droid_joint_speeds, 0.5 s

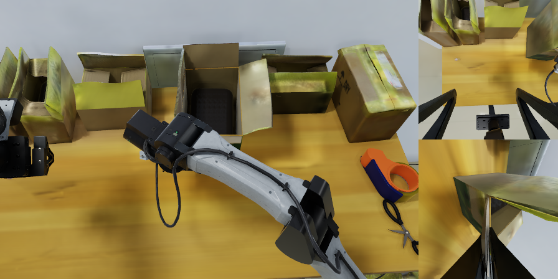R joints 55 135 137 -80 42 -32, 376 22 190, 63 -27 -73, 75 -4 67, 6. L joints 12 78 97 -83 7 10, 279 350 307, 45 -3 -89, 0 -100 3, 98. Camera -48 22 880, 52 -3 -85, -5 -100 0

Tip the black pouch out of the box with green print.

[0.22, -0.29, -1.03, 1.11, 0.75, -0.05, 1.00, 0.00, 0.00, 0.00, 0.00, 0.00, 0.00, 0.00]
